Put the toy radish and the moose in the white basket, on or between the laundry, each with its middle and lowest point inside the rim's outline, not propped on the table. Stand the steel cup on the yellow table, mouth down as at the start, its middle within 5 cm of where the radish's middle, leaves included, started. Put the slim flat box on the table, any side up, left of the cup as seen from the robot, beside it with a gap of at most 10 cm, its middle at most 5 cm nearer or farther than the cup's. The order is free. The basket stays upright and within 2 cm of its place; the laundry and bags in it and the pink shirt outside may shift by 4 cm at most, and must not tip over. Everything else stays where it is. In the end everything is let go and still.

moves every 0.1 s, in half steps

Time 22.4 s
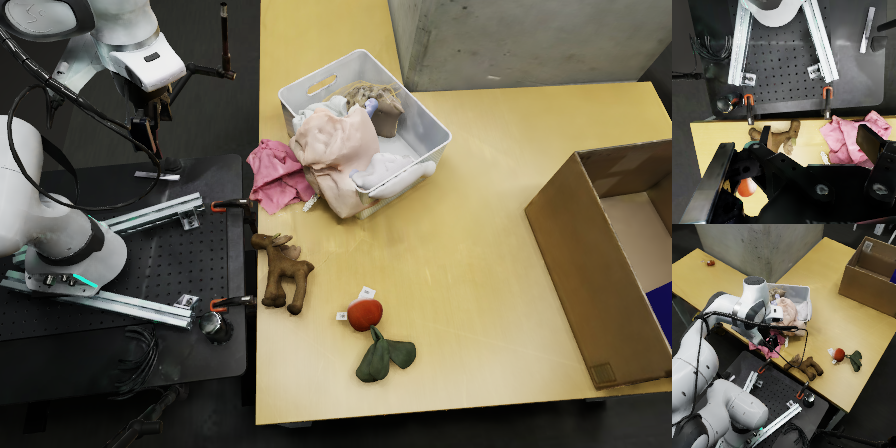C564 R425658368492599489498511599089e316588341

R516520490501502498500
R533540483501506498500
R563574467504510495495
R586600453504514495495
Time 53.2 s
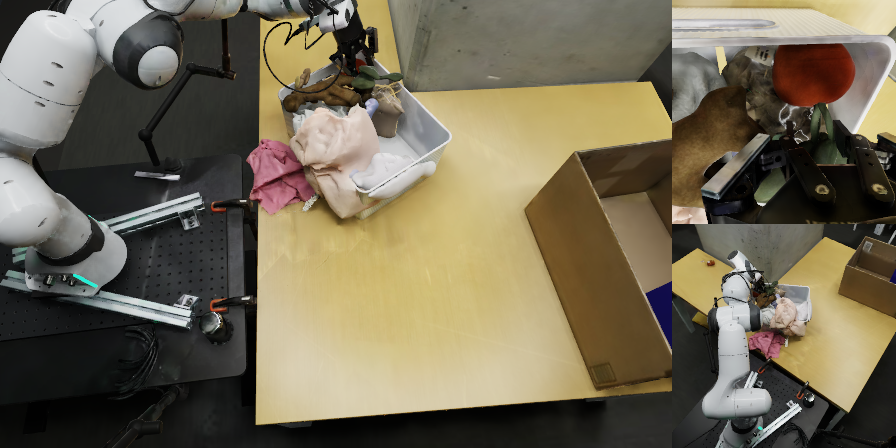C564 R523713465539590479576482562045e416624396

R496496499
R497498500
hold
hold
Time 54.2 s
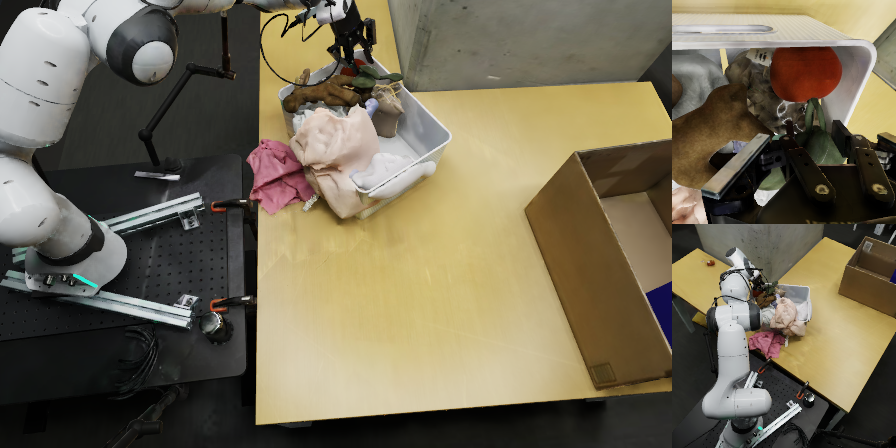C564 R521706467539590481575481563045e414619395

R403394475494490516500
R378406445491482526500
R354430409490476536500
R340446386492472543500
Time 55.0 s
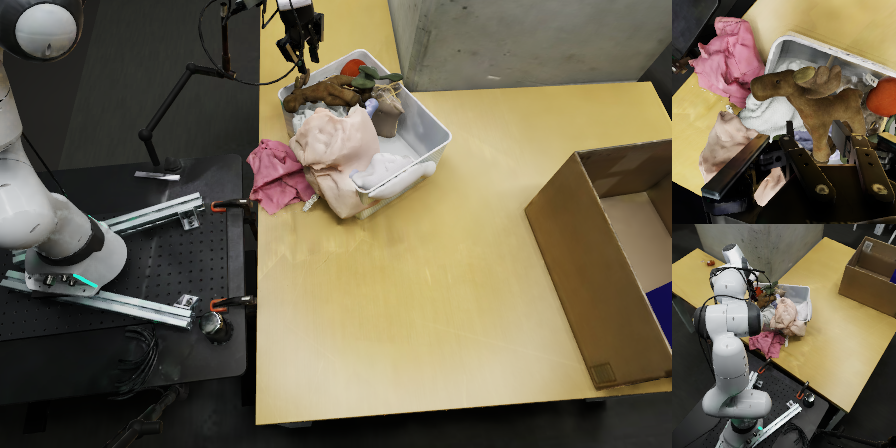C564 R484690445514597482556507583045e397588374

R339576393506466542500
R342590411510466540500
R343594428511466539500
R347592439513468537500
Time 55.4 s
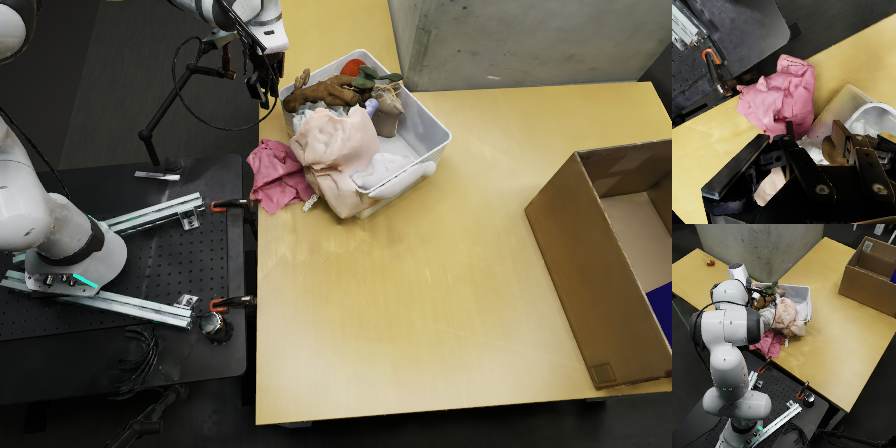C564 R460705431496599483535517592045e389582366

R349588449516468537500
R352586454517468538500
R355584457520470538500
R358584462521470537500
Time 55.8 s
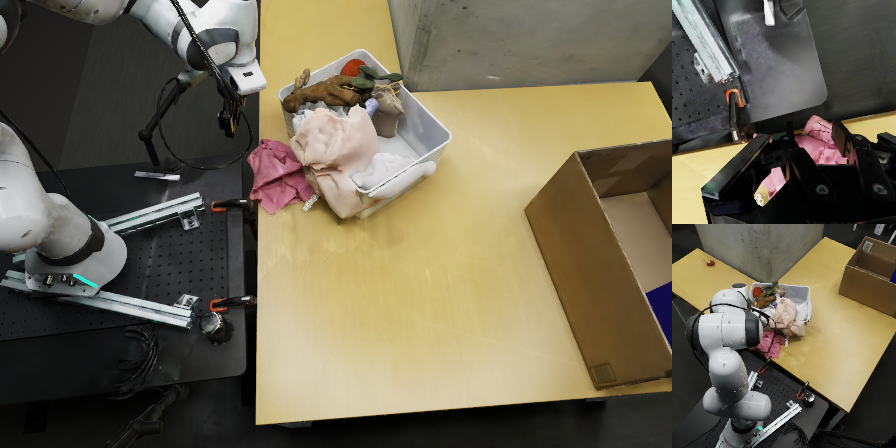C564 R435720422478597486513517598045e386580364

R361584465522470535500
R361584468524472534500
R375578474524474531500
R389574481523478528500
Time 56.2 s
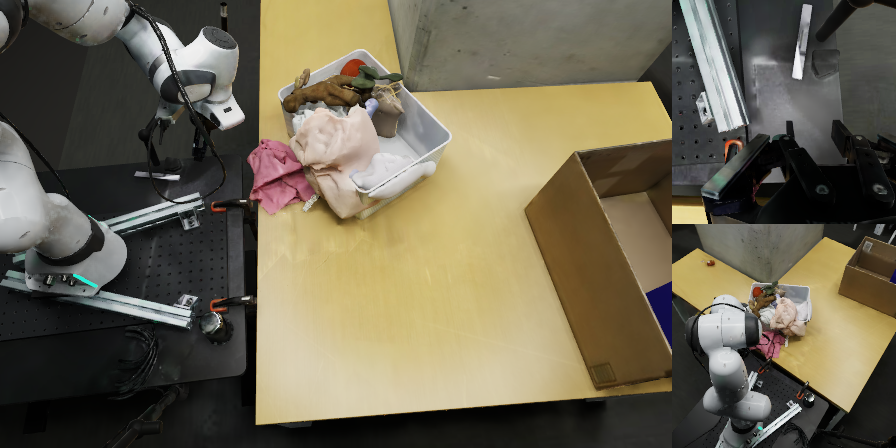C564 R412733414463592489493509599045e386580365

R420558492520486523500
R445548503516492519500
R477528514512498510500
R498516524509502508500
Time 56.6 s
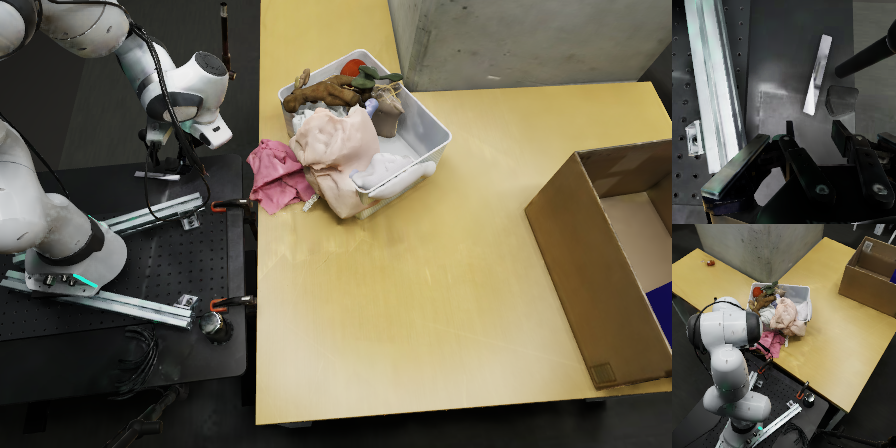C564 R401739410457590490484503599045e388581366

R511508530507506504500
R515504532506508502500
R515504532506508502500
R515504532506508502500
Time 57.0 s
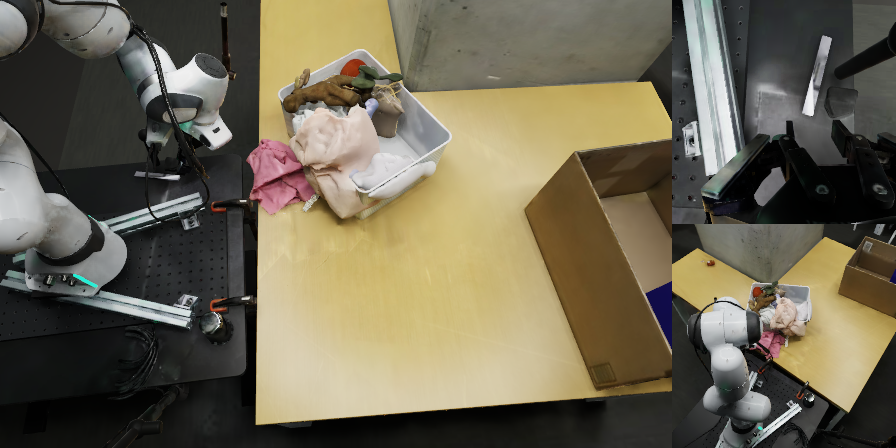C564 R401740410456589492484501599045e389582366

R515502529506508502500
R513504522503506503500
R508504515
R503502505
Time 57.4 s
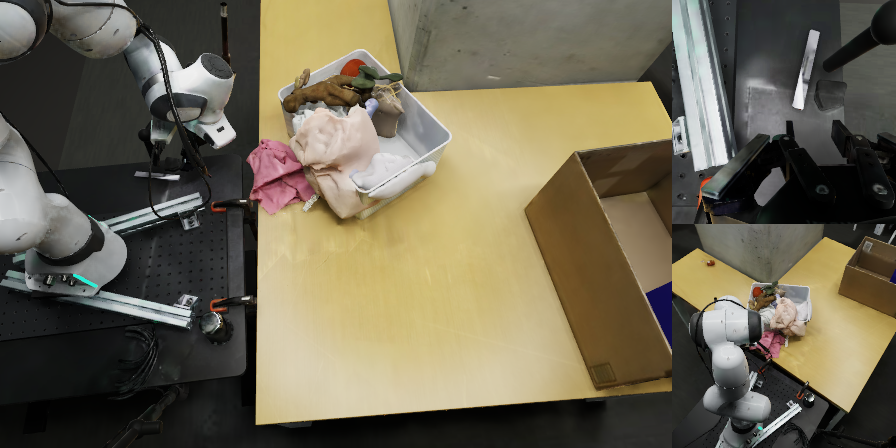C564 R403740414455589495487499599045e391582367

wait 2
R498496496
R498496496
R498496496
R498496496
R498496496
R498496496
R498496496
R498496496
R498496496
R498496496
R498496496
R498496496
R498498496
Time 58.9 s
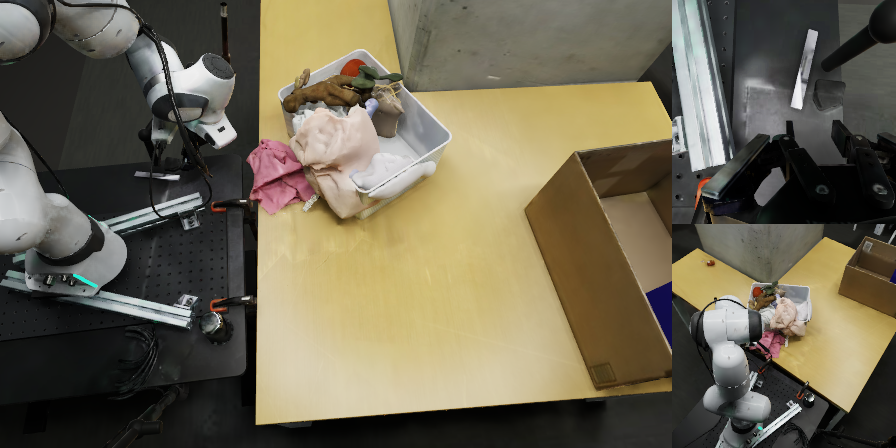C564 R403740414455589495487499599045e391583367

hold
hold
hold
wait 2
R467510495
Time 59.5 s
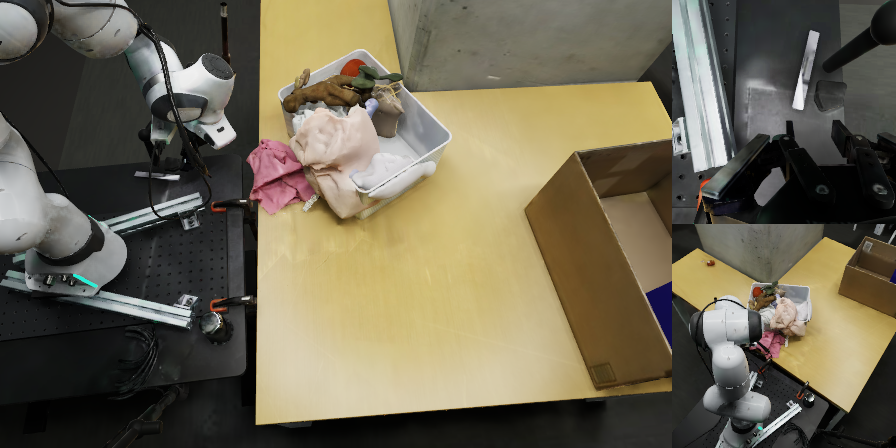C564 R402740413455589494487500599045e391583367

R433522489
R404532486501498498495
R391540485501498496495
R414548489502496494500
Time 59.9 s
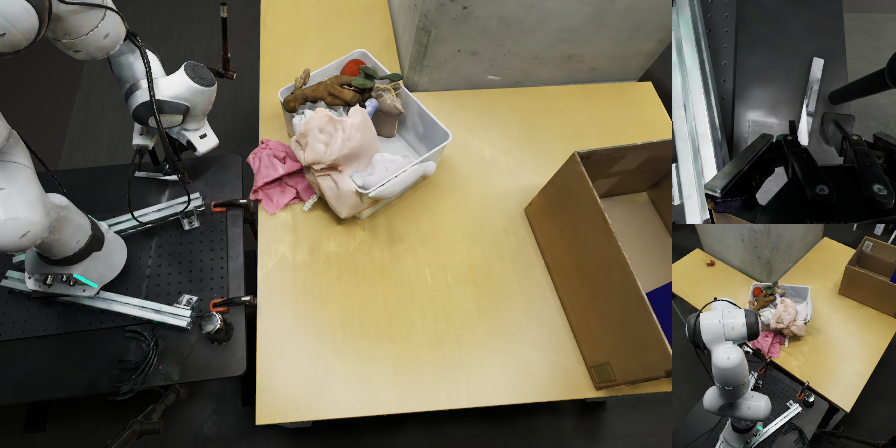C564 R389744411453588493487501599039e389583369

R446552493502498494500
R476556500504498495500
R493560508
R498550511
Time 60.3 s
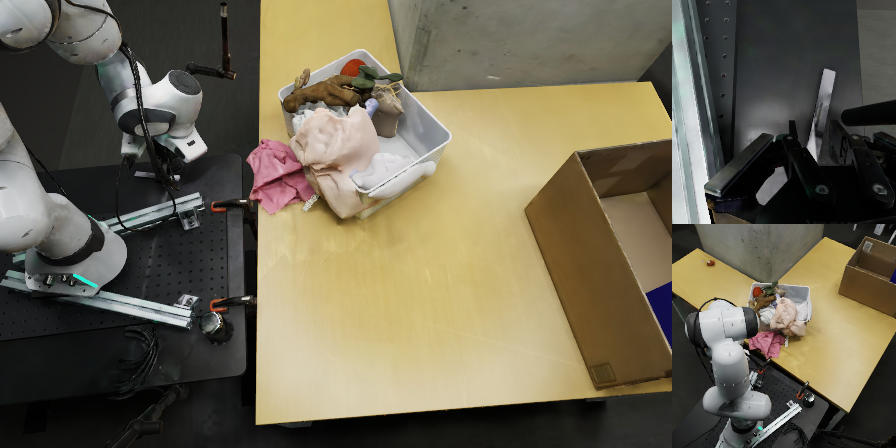C564 R384749408455589492487502599039e390584372

R498540514
R501528517
R506520521
R507518519
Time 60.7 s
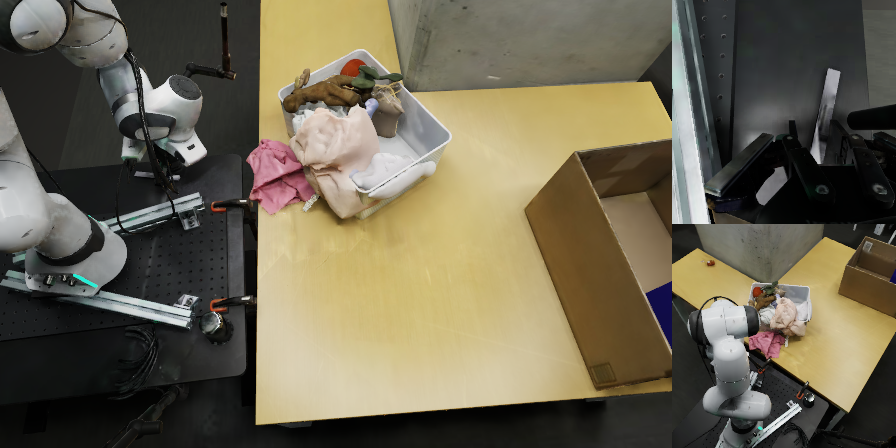C564 R383751408455589492487502599039e393586374

R507516519
R504516517504500501461
R503514515503500500461
R504512514503502500464
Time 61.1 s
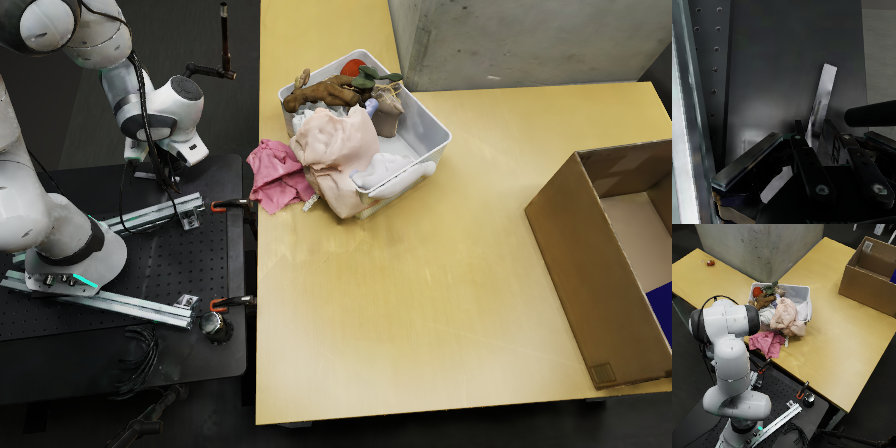C564 R384753409455589493486500599023e395587374

R502506510503502500474
R500502506501500498482
R499500502500500500486
R499500502500500500486
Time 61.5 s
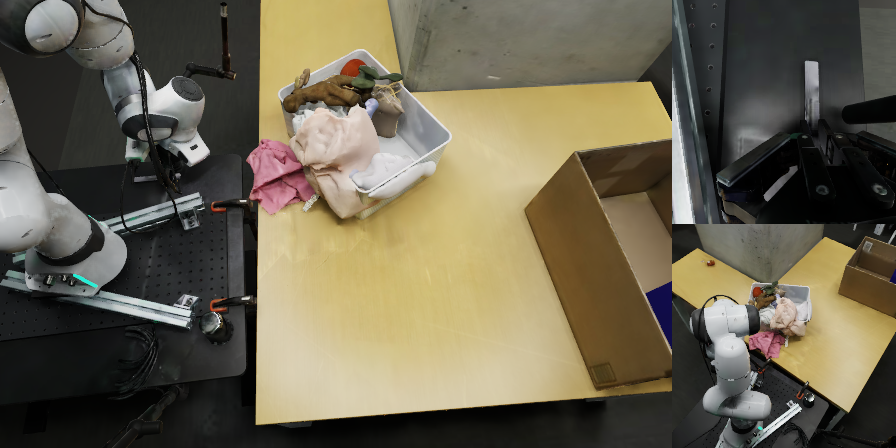C564 R384753410455589494486500599015e395588375

R499500502500500500486
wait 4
R502496507
R506492511504500498490
R512478505
R518462497
R529430485501500498490
R538400472
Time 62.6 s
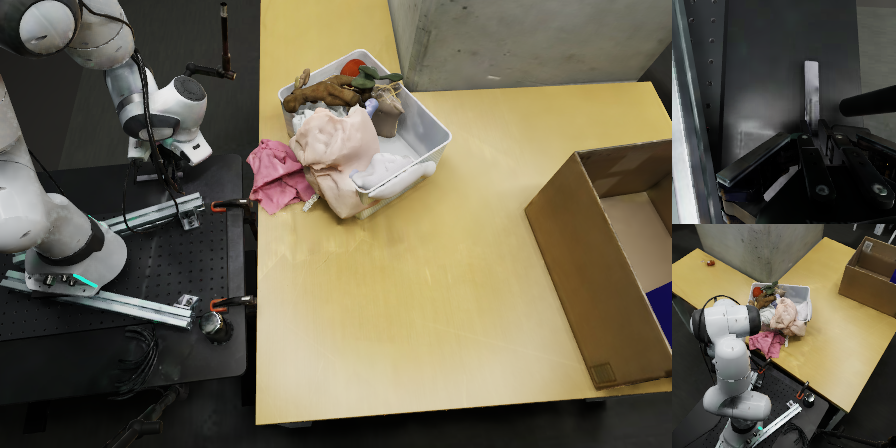C564 R387751411455589496487498599015e394586373

R534392463
R528398455496498499490
R512424455494498500490
R498450453493496499490
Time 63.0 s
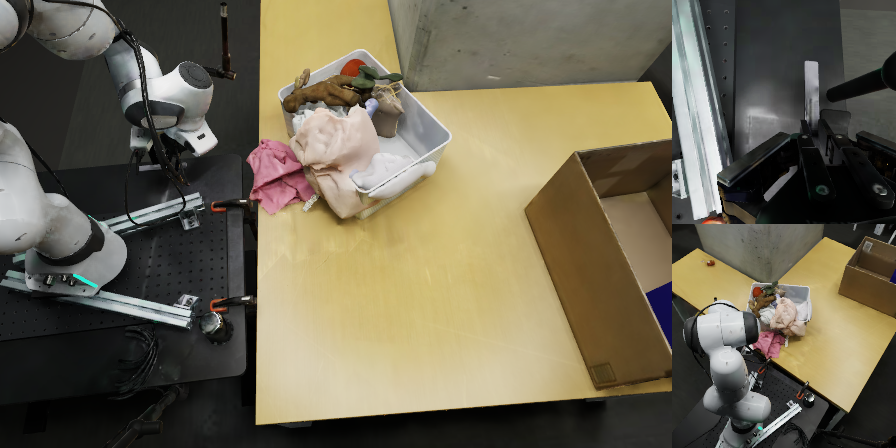C564 R392740411455589498488496599015e385580366

R491468455493496499490
R490478457492496501490
R490480460493496502490
R492480464493496502490
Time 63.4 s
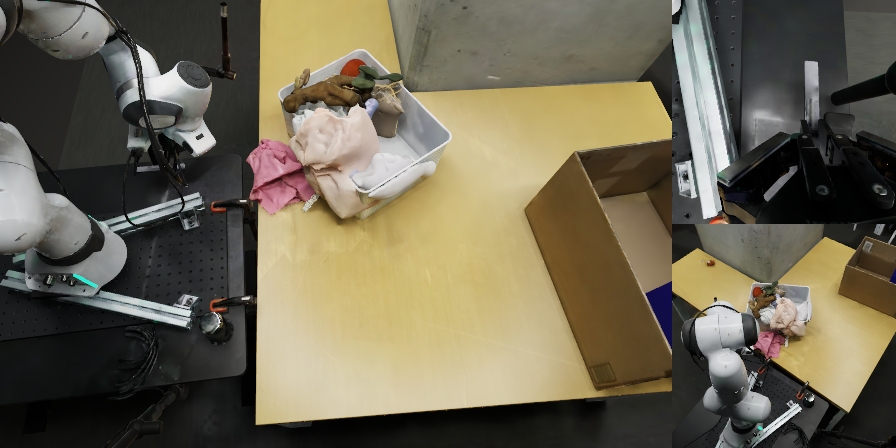C564 R391739408454589497487497599015e383579364

R496482470496496499490
R501484480
R504488490
R503492497
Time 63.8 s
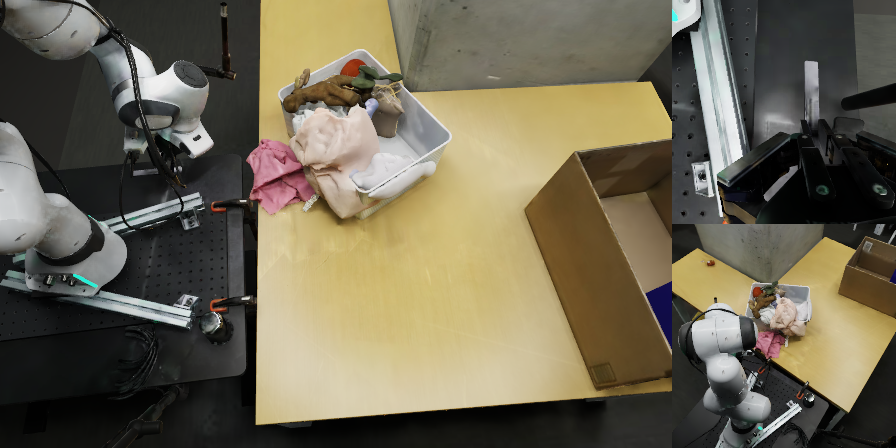C564 R391737405455589494486499599015e380578362

R502498501
R502502504
R499504504
R499504504
R499504504
R499504504
R499504504
R499504504
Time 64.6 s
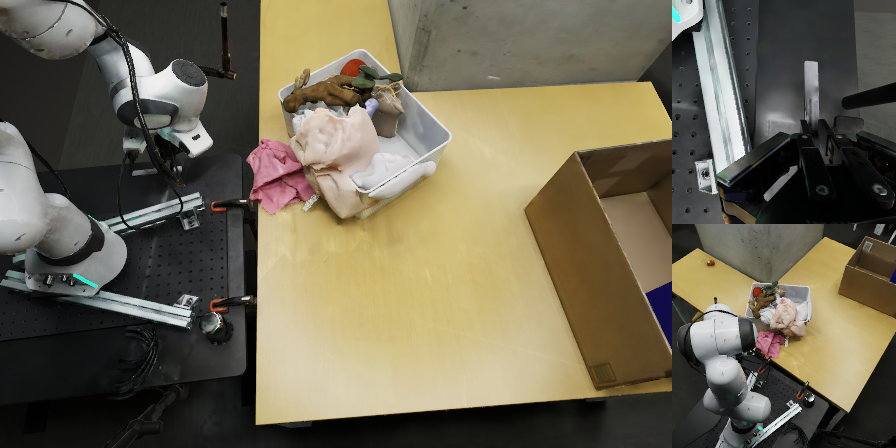C564 R391736405455589494486499599015e379577362

R499504504
R499504504
R500504506
R502502507
R503502505
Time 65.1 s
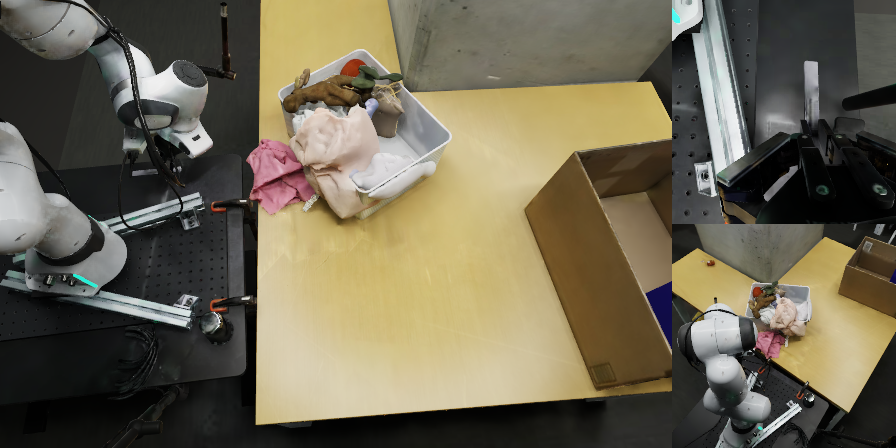C564 R391737405455589494486499599015e379578362

R503500505
hold
hold
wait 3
R524494481498498499490
